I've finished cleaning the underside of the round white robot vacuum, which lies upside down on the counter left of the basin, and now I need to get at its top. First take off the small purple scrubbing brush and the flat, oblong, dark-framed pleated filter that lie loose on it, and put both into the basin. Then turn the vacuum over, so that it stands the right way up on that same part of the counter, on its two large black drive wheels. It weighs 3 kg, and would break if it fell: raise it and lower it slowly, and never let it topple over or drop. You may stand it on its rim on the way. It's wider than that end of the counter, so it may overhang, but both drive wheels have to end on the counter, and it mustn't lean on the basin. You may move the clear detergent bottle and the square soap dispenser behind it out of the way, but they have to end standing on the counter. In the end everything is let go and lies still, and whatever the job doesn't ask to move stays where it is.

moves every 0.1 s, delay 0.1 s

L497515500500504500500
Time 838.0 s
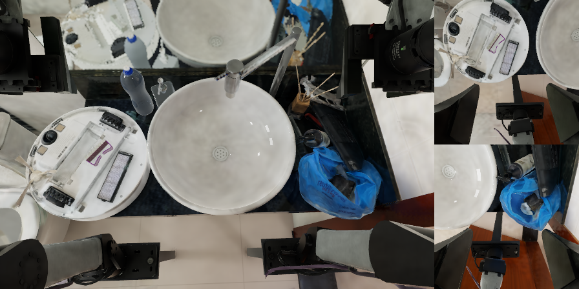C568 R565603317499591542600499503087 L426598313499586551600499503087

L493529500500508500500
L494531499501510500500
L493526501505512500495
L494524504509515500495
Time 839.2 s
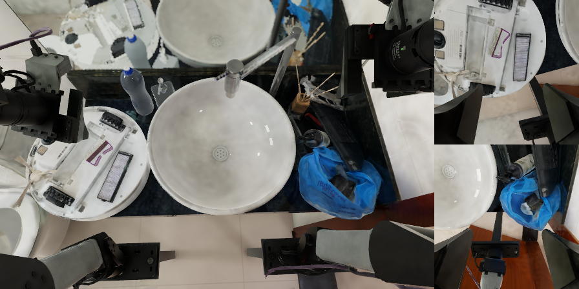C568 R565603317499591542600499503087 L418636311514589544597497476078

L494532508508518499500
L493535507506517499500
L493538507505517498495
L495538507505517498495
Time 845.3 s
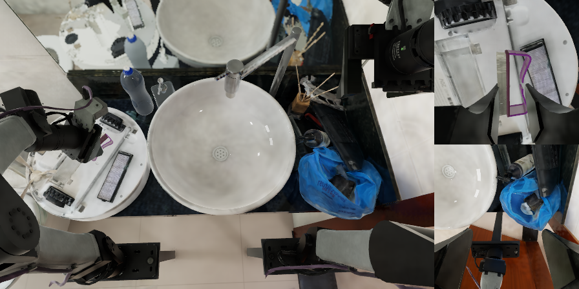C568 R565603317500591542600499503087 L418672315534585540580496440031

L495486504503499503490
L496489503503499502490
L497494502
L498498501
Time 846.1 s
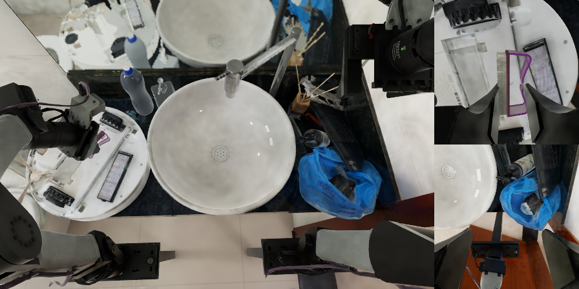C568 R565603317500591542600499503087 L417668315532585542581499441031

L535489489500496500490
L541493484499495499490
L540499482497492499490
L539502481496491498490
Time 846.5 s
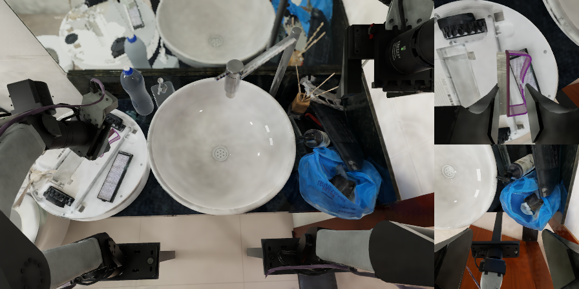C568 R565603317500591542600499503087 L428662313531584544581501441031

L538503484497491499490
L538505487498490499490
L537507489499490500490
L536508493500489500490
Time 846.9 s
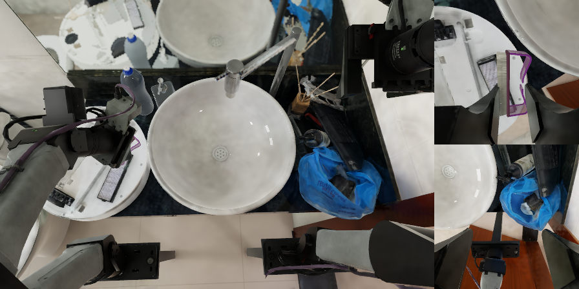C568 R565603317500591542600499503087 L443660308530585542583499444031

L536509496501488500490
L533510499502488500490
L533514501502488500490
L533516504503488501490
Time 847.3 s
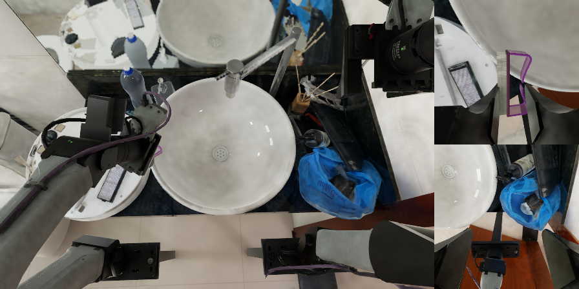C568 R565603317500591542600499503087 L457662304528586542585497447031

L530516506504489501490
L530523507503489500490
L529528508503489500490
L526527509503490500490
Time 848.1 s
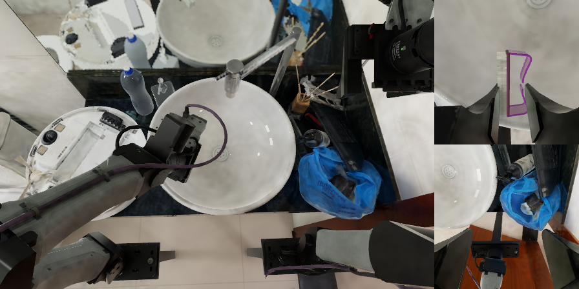C568 R565603317500591542600499503087 L478674302522588542589499455031

L533522515506492498490
L533518517507493497490
L535520519507494497490
L533521522507494497490
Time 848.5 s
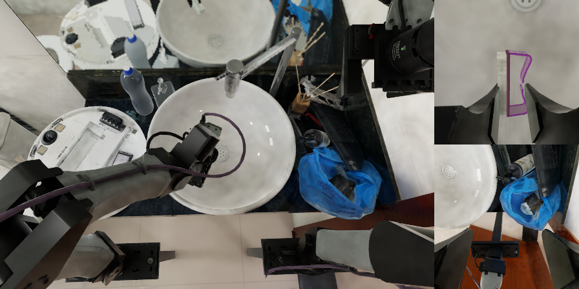C568 R565603317500591542600499503087 L486681301520589542591500458031

L527518520507495497490
L523519519506496497490
L519518519506496497490
L518519519506497498490
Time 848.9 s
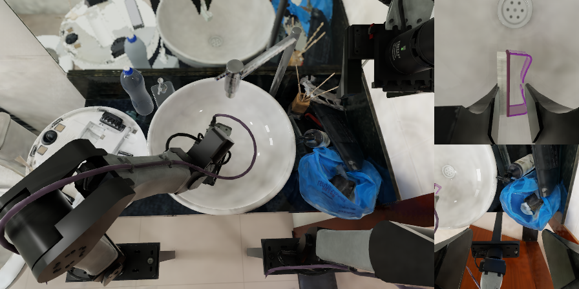C568 R565603317500591542600499503087 L494687304519588544592500460031

L514516516506498498490
L512513514506498499490
L511512514505499499490
L511512513505499499490
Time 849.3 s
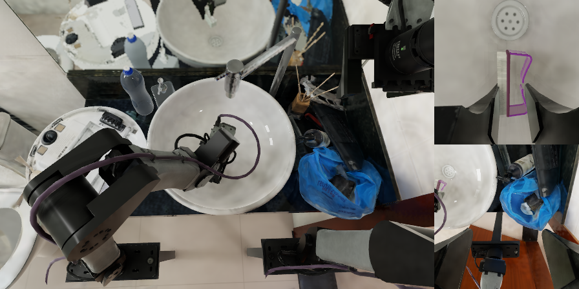C568 R565603317500591542600499503087 L497691307519587545592500461031

L508513512504499499490
L507513510504499499490
L507513510504499499490
L508513510504499499490
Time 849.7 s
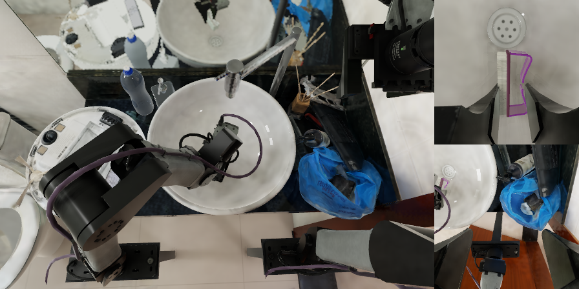C568 R565603317500591542600499503087 L499694308519587545592499461031

L507511510504499499490
L506508509504499499528
L504506507504499500528
L503506506504499500524
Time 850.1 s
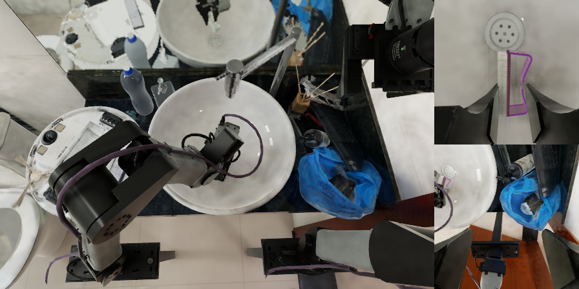C568 R565603317500591542600499503087 L500695309520587546592499461056

L502507506503499500500
L501507505503499500500
L501506505
L501503504
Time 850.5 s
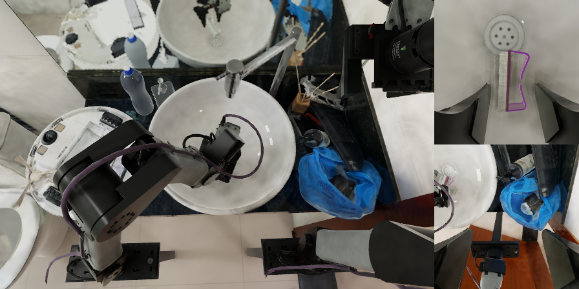C568 R565603317500591542600499503087 L500696310520586547592500462057

L501501502
hold
hold
L498502498
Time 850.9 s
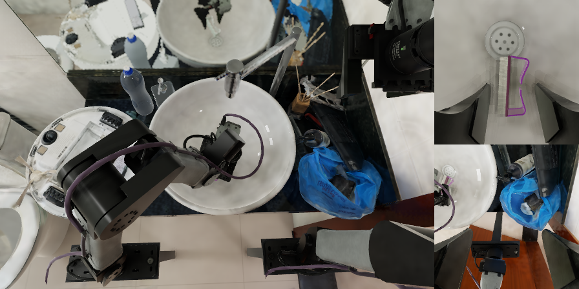C568 R565603317500591542600499503087 L501696311520585549593500462057

L498502498
L498502498
L498501498
L498501498
L498501498
L498501498
L498501498
L498501498
L498501498
L491489493
L484477488
L475463485
L473450487500500499500
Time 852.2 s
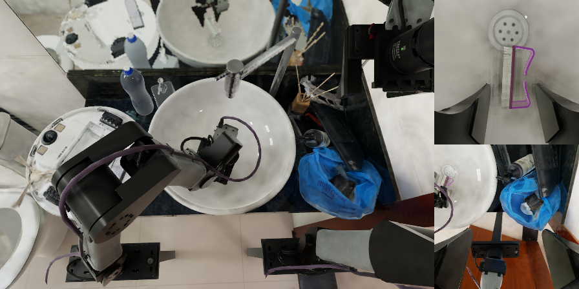C568 R565603317500591542600499503087 L498695308519586548593501462057

L464450491498500500500
L452458490495500502500
L443466487491501504500
L442469484489503505500
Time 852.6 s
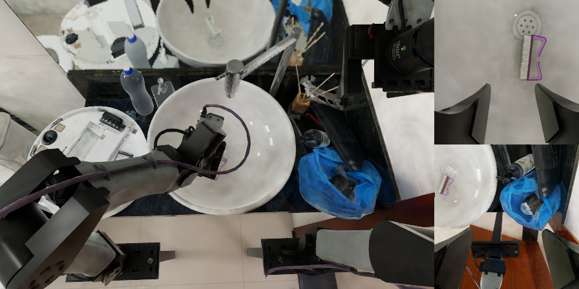C568 R565603317500591542600499503087 L487679309518584551594500467057

L443469483488505504506
L445469482487506504506
L450474483487507503505
L457477485487507502500
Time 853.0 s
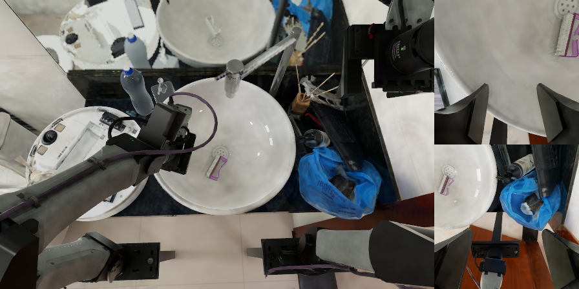C568 R565603317500591542600499503087 L465670307511590543596502471063

L464482487488507501500
L465489488487506501500
L465494489486506501500
L467498491486505500500
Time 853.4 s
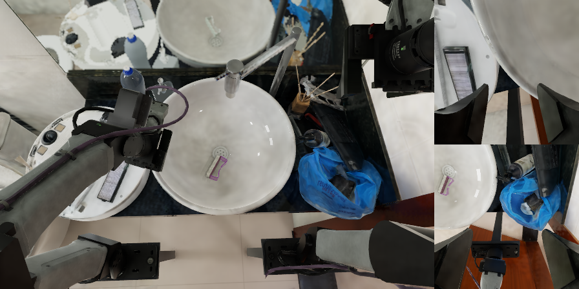C568 R565603317500591542600499503087 L453667305507594534596503472063

L467505490484505501500
L468508490483504501500
L470507491484504501500
L480502493488504499500
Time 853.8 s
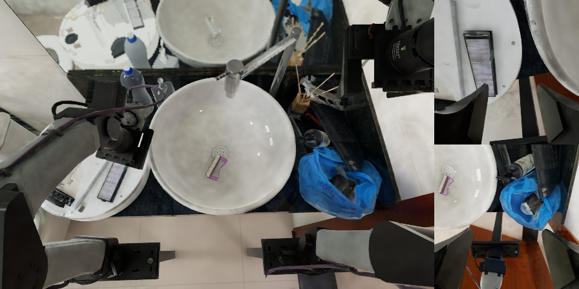C568 R565603317500591542600499503087 L441671304503598519596503474063

L483500494490504499500
L485499494491503499500
L484500494491502499500
L486500493492502499500
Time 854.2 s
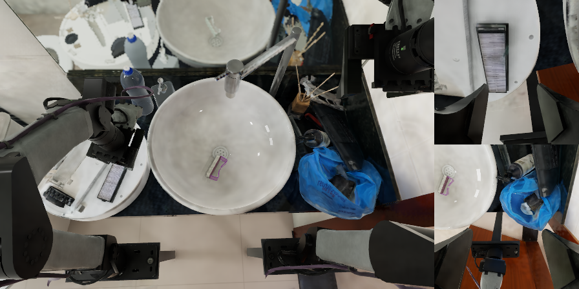C568 R565603317500591542600499503087 L434673304501599511596502473063

L488499493493502499500
L490498494493502499500
L491497495493502500500
L491497495494502500500
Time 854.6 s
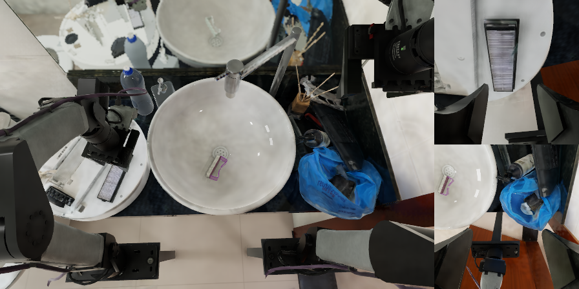C568 R565603317500591542600499503087 L431675304501600506596500473063

L490497494494502500500
L490496493494501500500
L493495493495501500500
L496494494495502500500
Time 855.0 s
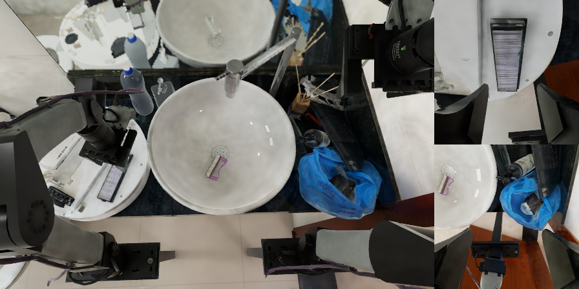C568 R565603317500591542600499503087 L429676304501600504596500474063

L497494493496502500500
L497494494496501499500
L498494493496501499500
L498495494496501499500
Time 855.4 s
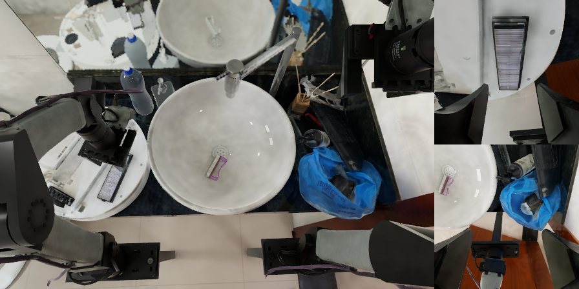C568 R565603317500591542600499503087 L428675303500600503596500473063

L500497495497501499500
L500499496
L501500498
hold
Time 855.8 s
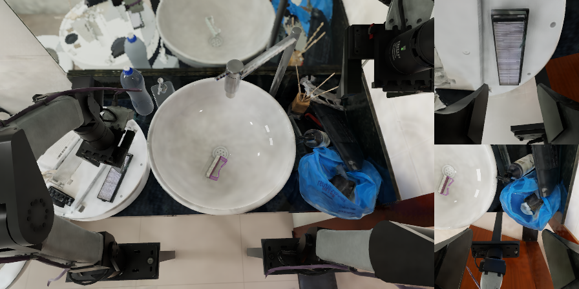C568 R565603317500591542600499503087 L428674302501600500596499472063

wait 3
L498511497
L496522493
L495532491
L496538491
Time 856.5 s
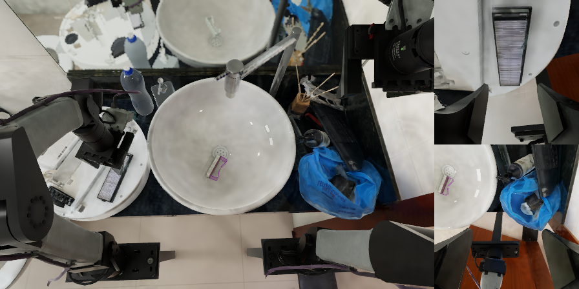C568 R565603317500591542600499503087 L427678300501600497596498473063

L497536497
L498534503504501501500
L498528505505501501500
L499523505505501501500
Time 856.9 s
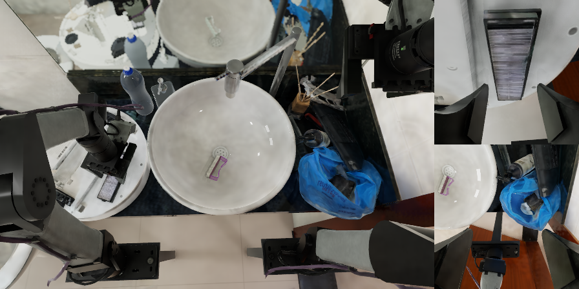C568 R565603317500591542600499503087 L426687298501600496596497473063

L499518504504500501500
L499515503504500501500
L500512501503500500460
L500511499502500500460
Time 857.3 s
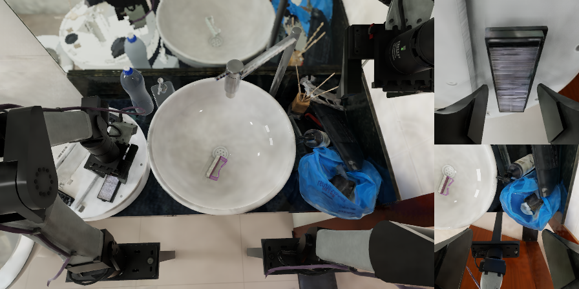C568 R565603317500591542600499503087 L426690299500600498596499472056

L502510498502500500460
L502510498502500499460
L502510498502500499460
L502510498502500499460
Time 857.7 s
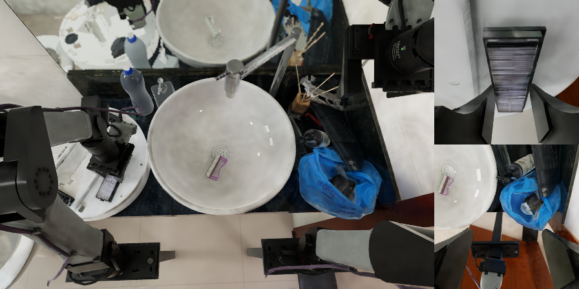C568 R565603317500591542600499503087 L425690299500600498596499472044

L502500498
L502489498
L503472499
L505455498
L511443498
L516440496
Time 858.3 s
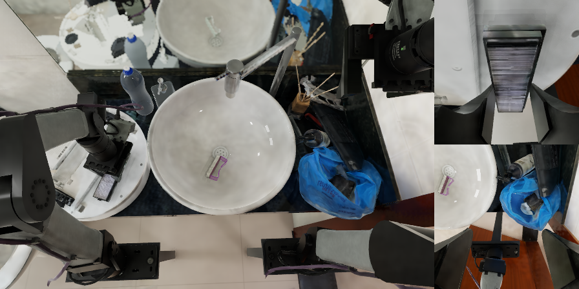C568 R565603317500591542600499503087 L425681300500600500596501472044

L516459491
L513478488497499499490
L509492488497498499490
L506495492
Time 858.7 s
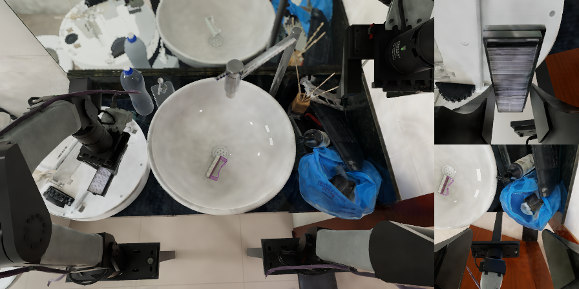C568 R565603317500591542600499503087 L428672299500600500596500471044

L506496497
L505496498
L504496499
L503497499
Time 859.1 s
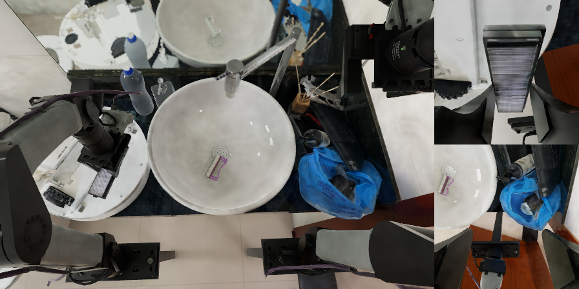C568 R565603317500591542600499503087 L429671298500600499596500472044

L502499499
L502501498
L501502498
L501502498
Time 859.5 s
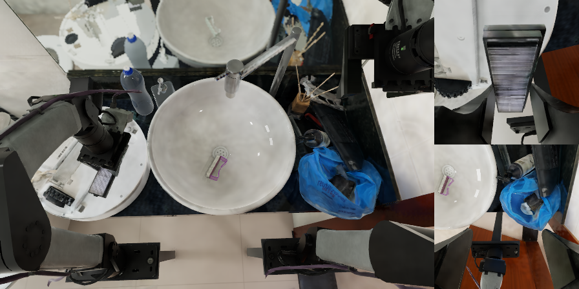C568 R565603317500591542600499503087 L429670298499600500596501473044

L501502498
L501501498
hold
hold
hold
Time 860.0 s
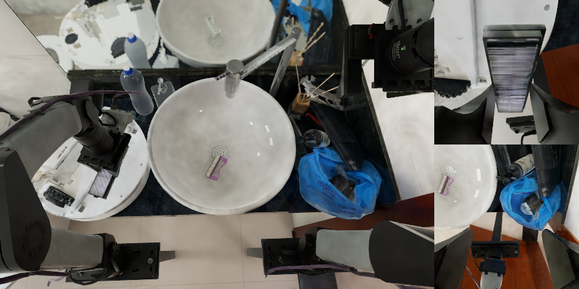C568 R565603317500591542600499503087 L429671298500600500596500473044

hold
L513494505500498499490
L525488510500495498490
L532483514500493498490
L535480521501489497490
L536481522500487497490
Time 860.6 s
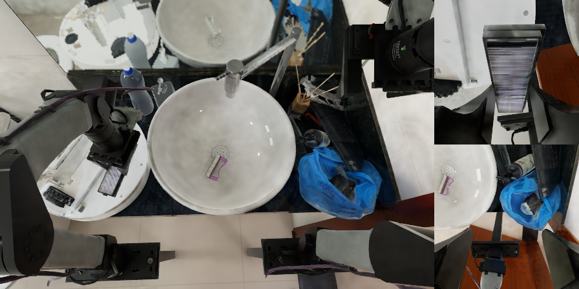C568 R565603317500591542600499503087 L438667301502600501597499475044

L536484519498487497490
L538492519497486497490
L539498519496486498490
L538501520497486498490
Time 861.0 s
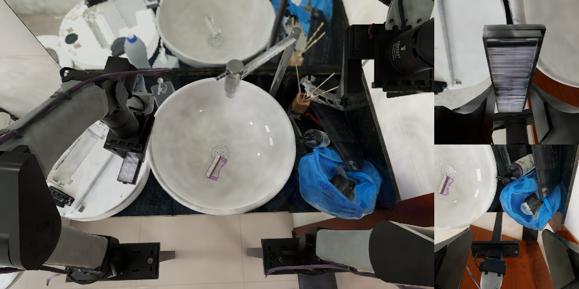C568 R565603317500591542600499503087 L450662306504600501599496484044

L537510520498487498490
L536517520498487498490
L532521520499488498490
L532526524501489498490
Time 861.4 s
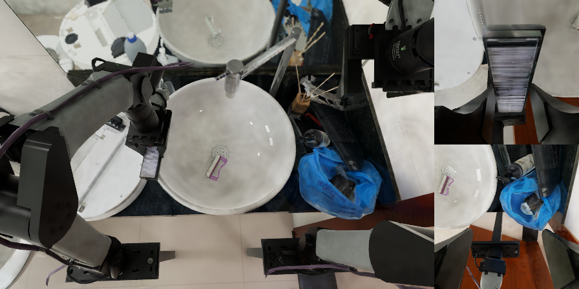C568 R565603317500591542600499503087 L460665308505600497600495492044

L533529527504490497490
L530527527505491497490
L531531528505492497490
L530532530505493497490
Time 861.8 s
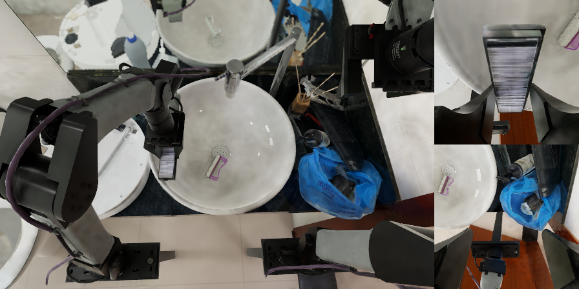C568 R565603317500591542600499503087 L468673310506600495600494500044

L525528529505494497490
L523528528505496497490
L520524527505497498490
L519524527505498498490
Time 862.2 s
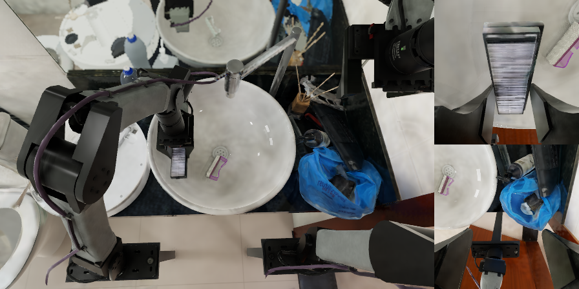C568 R565603317500591542600499503087 L475681314507600496600493504044

L516520523504498498490
L513518521504498498490
L512516520504498498490
L512516520504499498490
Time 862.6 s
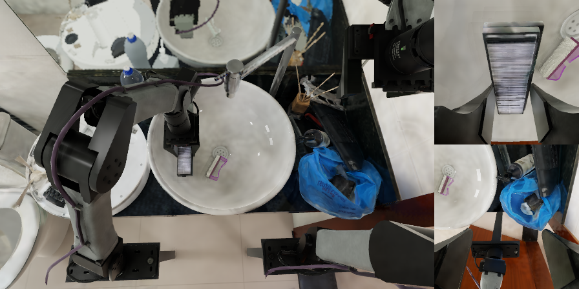C568 R565603317500591542600499503087 L477685316507600497600493505044

L511516518504499499490
L511515518503499499490
L510515518503499499490
L510515518503499499490
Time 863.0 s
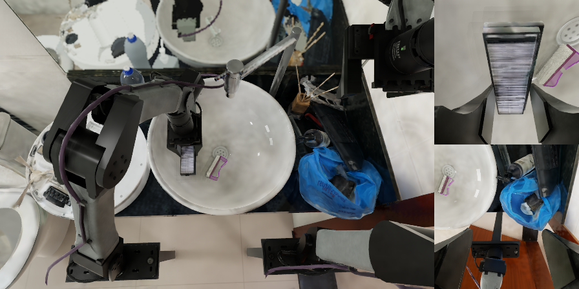C568 R565603317500591542600499503087 L479687318507600497600493505044

L508514516503499499490
L507512514503499499516
L506510514503499499516
L506509514503499499515
